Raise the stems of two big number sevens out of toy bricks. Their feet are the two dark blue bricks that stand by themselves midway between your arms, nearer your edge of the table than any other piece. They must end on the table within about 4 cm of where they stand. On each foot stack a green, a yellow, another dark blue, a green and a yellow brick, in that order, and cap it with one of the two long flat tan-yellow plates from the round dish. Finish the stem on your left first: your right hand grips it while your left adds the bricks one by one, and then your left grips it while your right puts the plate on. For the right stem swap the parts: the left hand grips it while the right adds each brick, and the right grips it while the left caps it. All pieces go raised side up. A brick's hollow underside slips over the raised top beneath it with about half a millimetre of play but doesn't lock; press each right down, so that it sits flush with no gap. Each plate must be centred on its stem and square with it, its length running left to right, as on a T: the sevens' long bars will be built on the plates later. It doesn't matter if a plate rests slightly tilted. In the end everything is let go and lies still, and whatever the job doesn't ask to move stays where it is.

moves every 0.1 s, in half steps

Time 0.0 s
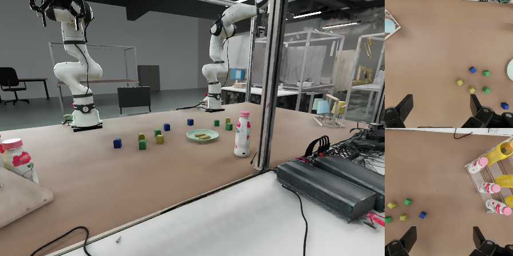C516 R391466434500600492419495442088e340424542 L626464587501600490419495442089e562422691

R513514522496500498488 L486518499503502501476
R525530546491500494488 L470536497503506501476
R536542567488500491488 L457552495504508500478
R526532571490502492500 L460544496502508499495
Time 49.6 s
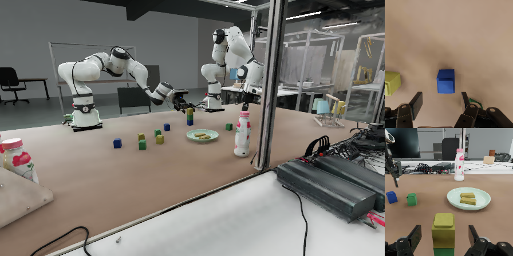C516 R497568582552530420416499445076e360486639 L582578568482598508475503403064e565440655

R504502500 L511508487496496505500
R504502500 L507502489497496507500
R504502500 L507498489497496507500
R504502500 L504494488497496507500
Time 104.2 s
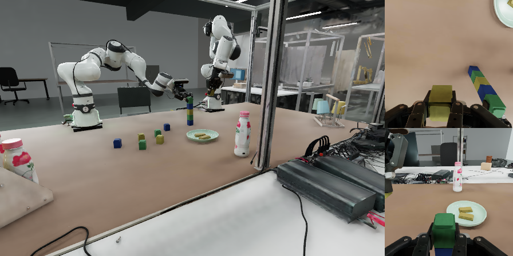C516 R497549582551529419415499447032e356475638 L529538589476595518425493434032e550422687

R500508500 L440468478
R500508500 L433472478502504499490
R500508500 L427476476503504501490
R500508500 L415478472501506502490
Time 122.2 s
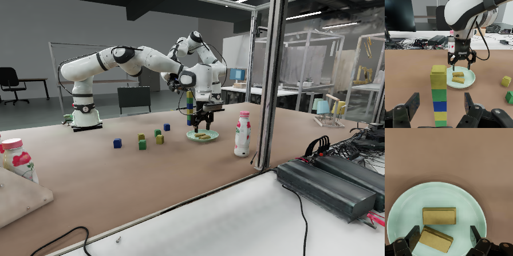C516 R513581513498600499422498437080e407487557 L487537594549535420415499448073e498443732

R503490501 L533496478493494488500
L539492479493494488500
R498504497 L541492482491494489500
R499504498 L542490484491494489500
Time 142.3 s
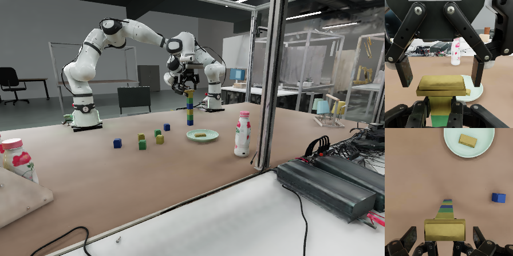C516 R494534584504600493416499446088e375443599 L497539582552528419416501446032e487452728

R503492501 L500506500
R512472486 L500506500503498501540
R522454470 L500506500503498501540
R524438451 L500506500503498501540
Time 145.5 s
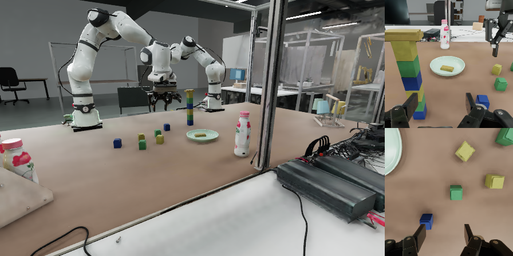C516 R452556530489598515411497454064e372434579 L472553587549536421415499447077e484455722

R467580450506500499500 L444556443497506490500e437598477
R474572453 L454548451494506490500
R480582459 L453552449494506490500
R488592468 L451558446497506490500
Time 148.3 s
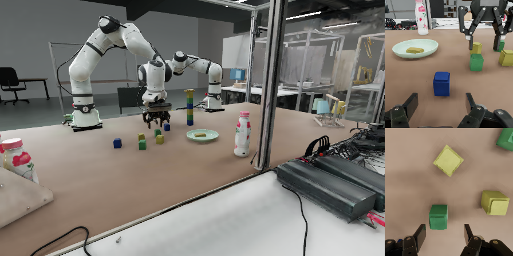C516 R446578522489598518412499453064e385445580 L454582563546536419413500451077e469487701

R495500503 L503508498
R498498504
R499498503 L499496503
R500496504 L500494504
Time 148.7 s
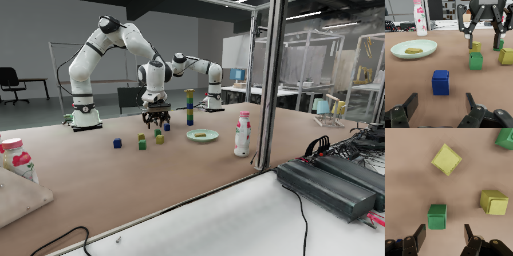C516 R446578522489598518411498454064e385445580 L454583562546534418412502452077e469490701

R500496504 L502496503
R499496503 L505498504
R499498503 L507500503
L507500503
L507500503
L507500503
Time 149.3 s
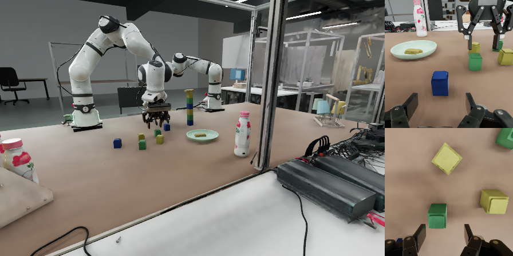C516 R446578522489598518411499454064e384444580 L454583562546534418412501452077e469490702

L507500503
L505500504
L504500502
L502500503
R511508503 L517512485
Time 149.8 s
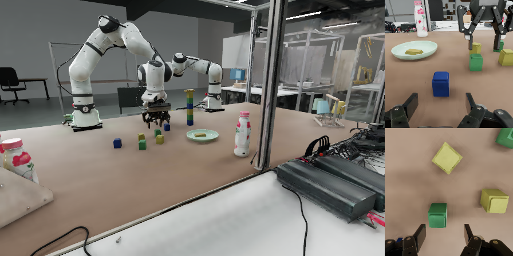C516 R446578522489598519411499454064e384444580 L454583562546534418413502451077e469490701

R518516506 L526522470501496502500
R519518507 L526526470
R521530504 L522526463
R521540497497502502500 L509522462
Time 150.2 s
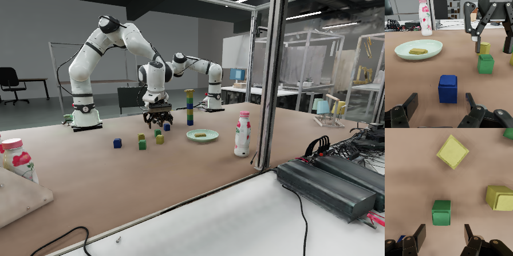C516 R447579525490597520411500454064e384444580 L460584559549535420415502448077e469490698

R520542490 L500518465
R517546482494502501500 L494518466
R517546478494500501500 L490516468497506499500
R516544476494500501500 L489516470497506499500
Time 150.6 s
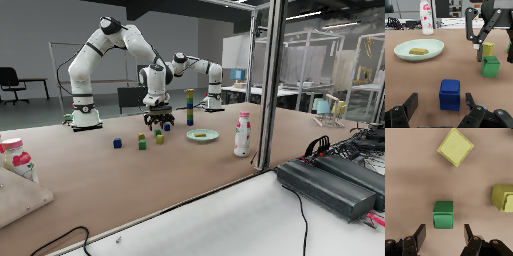C516 R447582527490597521411501455064e386446580 L463585556550536421415501447077e470490695

R516542476494498501500 L489516470496506498500
R517542478494498501500 L489518470496508498500
R517538478494498501500 L489518470496508498500
R515534479494496501500 L486518476496508498500
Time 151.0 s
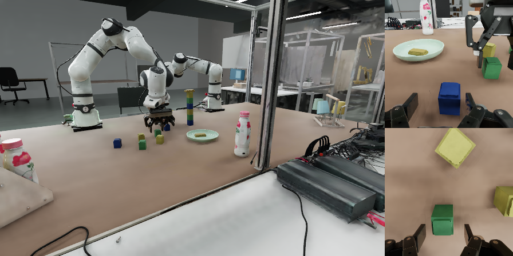C516 R447585526490597520410500456064e387448580 L464585554550536421415502447077e470491694

R514528477496496500500 L483514480496508498500
R515524479 L480514482496508498500
R515522479 L480512482496508498500
R515522479 L481514484496508498500
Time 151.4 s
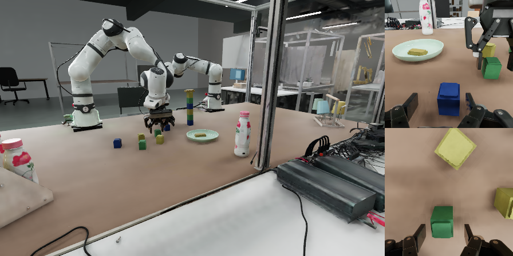C516 R448586526490597520411500455064e388449580 L463585554550536421415502447077e470491694

R515522479 L482514483496508498500
R513522483 L484514482496508498500
R508518486 L487512482496506498500
R505510492497500502484 L491508485497504499478
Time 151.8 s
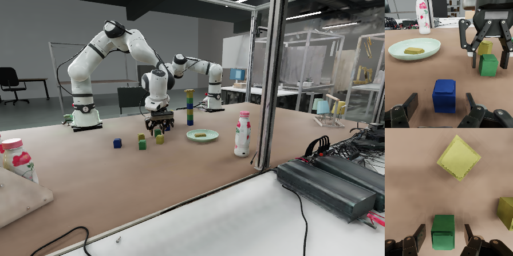C516 R449589524489598519411499454064e390451580 L462587553549535420414502449076e470493693

R502502499498500501484 L494500487497504499478
R501496502500500500460 L498496492498502501460
R500494504502502499460 L501492497498500501460
R499494505502502499460 L501494502498500501460
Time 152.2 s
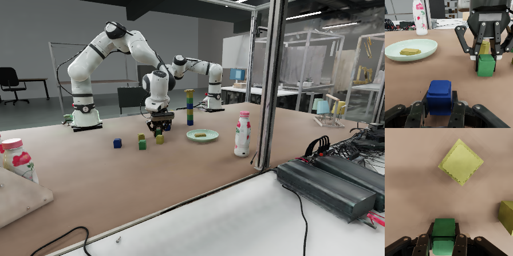C516 R450590523489598518411498454032e391453580 L461587551548534419413502450034e470495692

R498494504502502499467 L500496504498498501464
R496494505500502500468 L501498506498498501469
R496494505500502500468 L501498506498498501469
R496494505 L501498506498498501469
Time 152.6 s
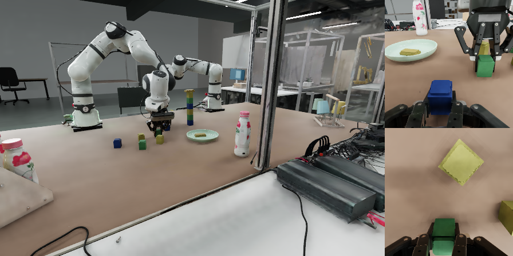C516 R450590523489598518411498454032e391453580 L461587551548534419413502450032e470495692

R496494505 L503498505
R496494505 L503498505
R496494505 L503498505
R495496503 L503498505
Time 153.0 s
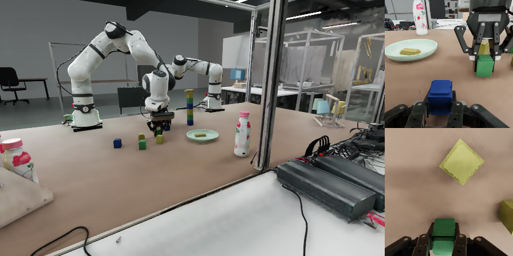C516 R450589523489598518411499454032e391452580 L461587551547534419413501450032e470495693

R495496503 L505498504
R497498502 L505498504
L504500502
L504500502
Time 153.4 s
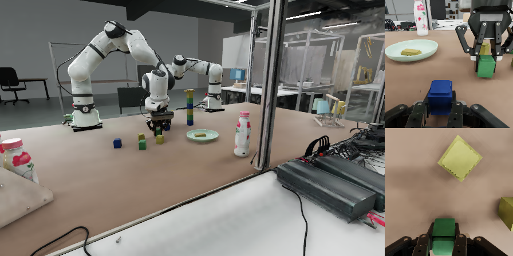C516 R449589524489598519411499455032e391452580 L461587551548534419414501449032e470495693

hold
hold
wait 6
R499470498500498500490 L500502500503496501490
R499440498502496499490 L500504500503492501490
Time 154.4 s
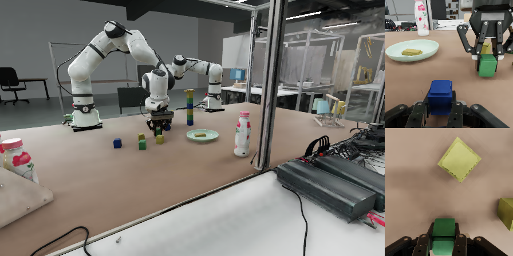C516 R450588523489598517411498455032e390451580 L462587552549533419414502449032e470495693

R498420501 L500504500501490502490
R503410528511494498490 L495504499502492503490
R507410554515494498490 L491506494502494503490
R506426560516494500490 L493506492505496504490
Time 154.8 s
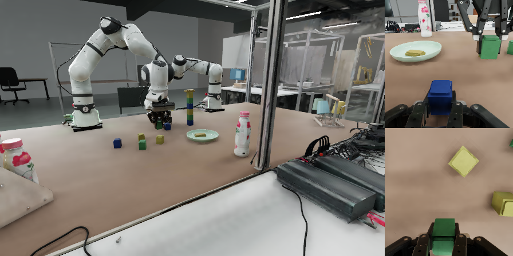C516 R452576525491598519412501452032e385445581 L462587553551532420415502447032e470495693

R509450574516492500490 L495508491505496504490
R512472586514492501490 L495508491505496504490
R513488588512492500490e487492522 L496506493504496502490
R517496590510492501490e491498524 L495504496
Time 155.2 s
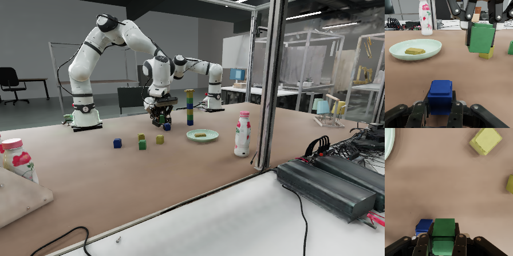C516 R454571536491597524414504449032e381442582 L462587552551534421416501446032e470495691

R519500586510494501490 L497502499
R522500578512496500490
R521498566512498497490
R520496553512500497490
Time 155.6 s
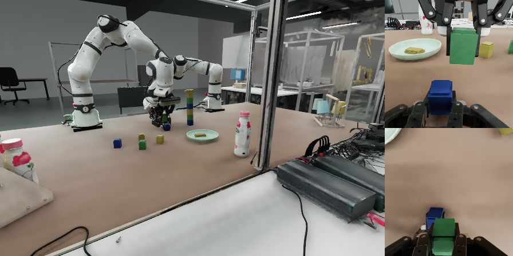C516 R456572546489596525416505446032e380442585 L462588551552534422416502445032e470495691

R518502541511500498490
R517508532511500498490
R517512527510500497490
R516514523508502498490
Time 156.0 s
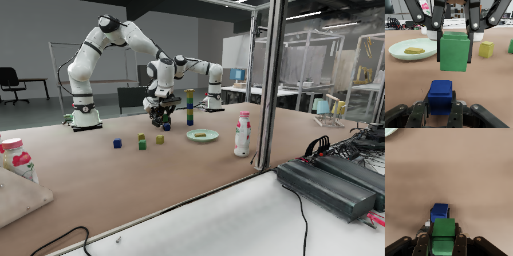C516 R457573550490596527416506446032e380442586 L462588551552534422416502445032e470495691

R516518518508500498490
R515522517506500499490
R515526514506500499490
R514522508
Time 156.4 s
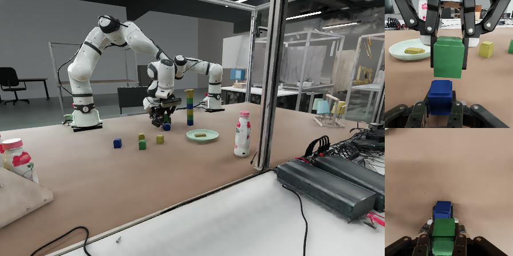C516 R457574552489595528416507446032e381442586 L461588551552534422416502445032e470495691

R515520502
R516516500
R516514500
R517514501
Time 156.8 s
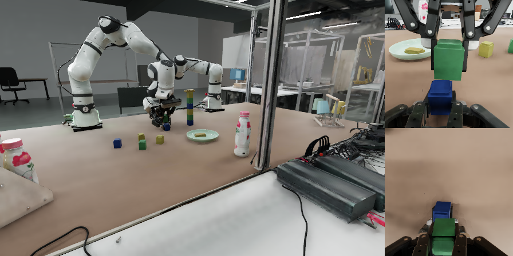C516 R457575552489595529416507446032e381443586 L461588552552534422416502445032e470495691

R517514501
R515512498
R514510496
R510504497
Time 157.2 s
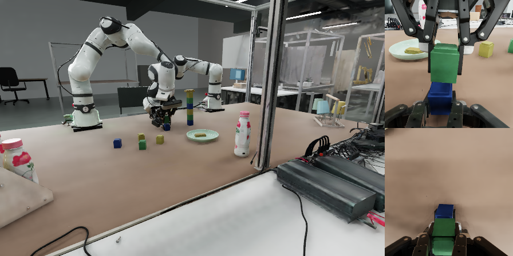C516 R458577552490595529416508447032e382444586 L461588552552534422416502445032e470495691

R504500500
R499496503
R498494504
R496494505
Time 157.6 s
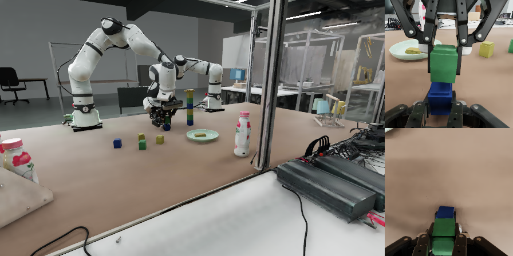C516 R459577552490595529416508446032e383445586 L462588552552534422416502445032e470495691

R497496502
R497496502
R498496501
R498496501
R498496501
R498496501
R497502502
R496508505
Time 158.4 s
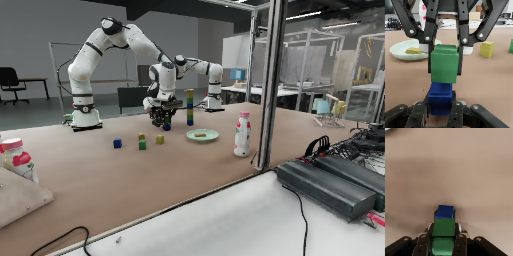C516 R459577552490595530416508446032e383445586 L462588552552534422416502445032e470495691

R497508507
R495514508
R494520509498502501490
R492520507
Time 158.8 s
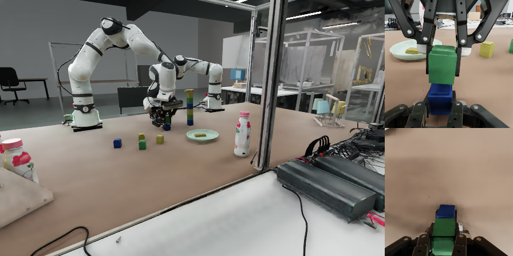C516 R459577553490595530416509446032e383445586 L462588552552534422416502445032e470495691

R493518504
R494516501
R495516499
R495516499
R495516499
R496514498
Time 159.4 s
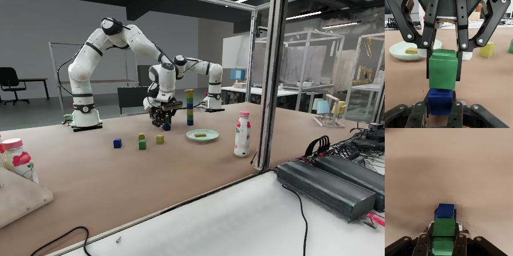C516 R458578554490595531416508446032e384445586 L462588552552534422416502445032e470495691

R499510498
R502506499
hold
hold
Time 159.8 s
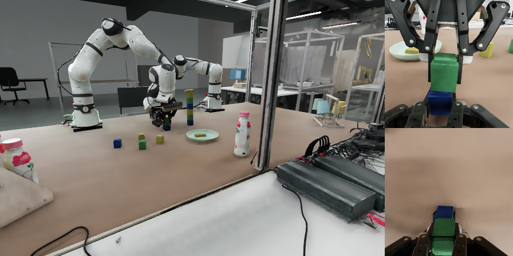C516 R458579553490595530416508446032e384446587 L462588552552534422416502445032e470495691

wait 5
R493502504501502502490
R489508509
R485508514
R481506519
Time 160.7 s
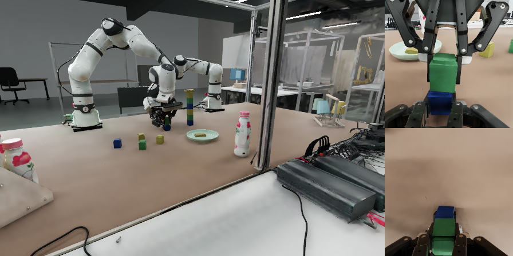C516 R458579553491595529416508447032e384446587 L462588552552534422416502445032e470495691

R481506519
R480506521
R486506523
R491506524
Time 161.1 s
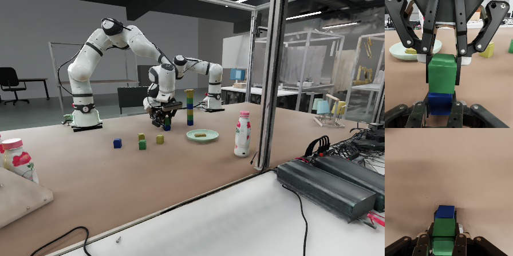C516 R458579554491595529416508447032e383446588 L462588552552534422416502445032e470495691

R499506522
R505506520
R506504517505500504490
R510504517
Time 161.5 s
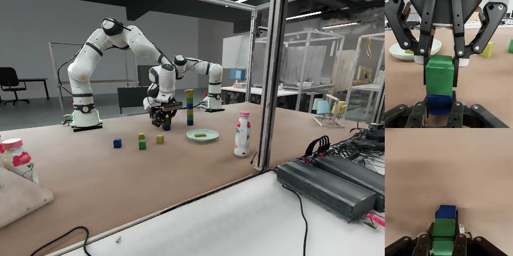C516 R458580555491595529415508447032e383446588 L462588552552534422416502446032e470495691

R513502518
R511504519
R510504520
R506506517
R503510517
R503510517
R503510517
R503510517
R503510517
R503510517
R503510517
R503508517
R503508517
R503508517
R503508517
R503508517
R503508517
R503508517
R504514514
R502518511502498503490
R503518512498498504490
R501518513491498505490
R502518511488498507490
R502518511484498508490
R501516509481496507490
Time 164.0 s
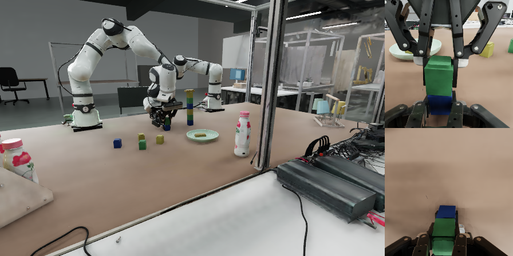C516 R459580555490596526415505448032e383446589 L462588552552534422416502446032e470495691

R499514505479496508490
R499512503484496508490
R498508501489496504490
R498508501493498504540
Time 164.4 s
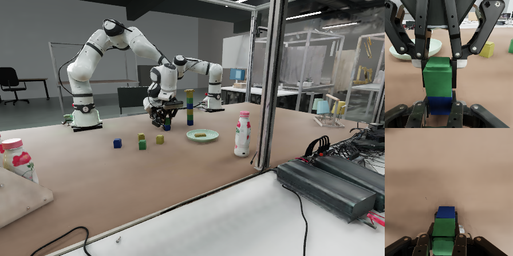C516 R459580555489597520415501447032e383447592 L462588552552534422416502445032e470495691

R498506501493498504540
R498506501493498504540
R497504499495498503532 L496502500
R502480485495498503519 L490502503
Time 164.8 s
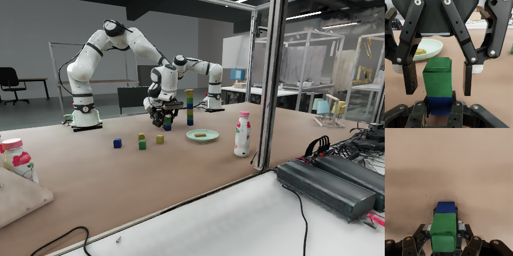C516 R458581557488597520415500447068e383447593 L463587551552534422417502445032e470495690

R508456474495498503507 L488502507
R513428464 L491502508
R515406463 L495502508
R511408472 L497502507
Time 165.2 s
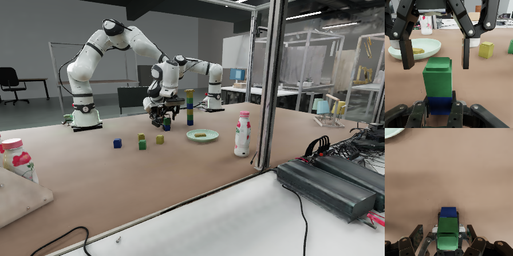C516 R461575552488598517415498447072e382446592 L461588551552534422416501445032e470495690

R503414458501508502492 L499500505500500500540
R497424441502518503492 L500500504500500500540
R488444449502516503492e489482478 L502500503500500500540
R485462437502522503500 L504500502500500500534
